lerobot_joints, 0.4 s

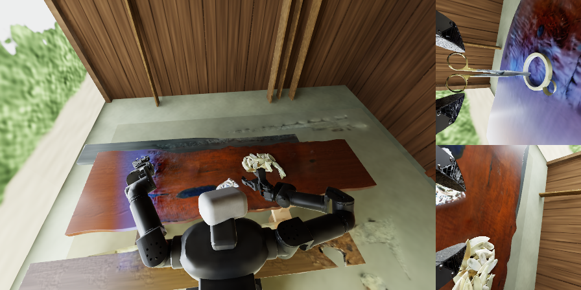R joints -85 -78 118 -129 -83 -2 -35, 481 -220 218, 80 25 -55, 29 -96 0, 79. L joints -99 29 -177 -52 -6 14 -3, 706 559 185, 74 35 -57, -42 91 0, 63. Camera -124 19 1306, 63 -4 -78, -8 -100 -2
{"right_j1.pos": -85.1, "right_j2.pos": -78.1, "right_j3.pos": 118.4, "right_j4.pos": -129.1, "right_j5.pos": -83.1, "right_j6.pos": -2.0, "right_j7.pos": -35.0, "right_grip.pos": 86, "left_j1.pos": -99.2, "left_j2.pos": 28.8, "left_j3.pos": -176.6, "left_j4.pos": -52.3, "left_j5.pos": -5.6, "left_j6.pos": 14.0, "left_j7.pos": -2.5, "left_grip.pos": 68}

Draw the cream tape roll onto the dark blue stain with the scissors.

{"right_j1.pos": -85.1, "right_j2.pos": -78.1, "right_j3.pos": 118.4, "right_j4.pos": -129.1, "right_j5.pos": -83.0, "right_j6.pos": -2.0, "right_j7.pos": -35.0, "right_grip.pos": 86, "left_j1.pos": -97.0, "left_j2.pos": 31.0, "left_j3.pos": -169.7, "left_j4.pos": -46.9, "left_j5.pos": -11.7, "left_j6.pos": 8.0, "left_j7.pos": -4.6, "left_grip.pos": 25}
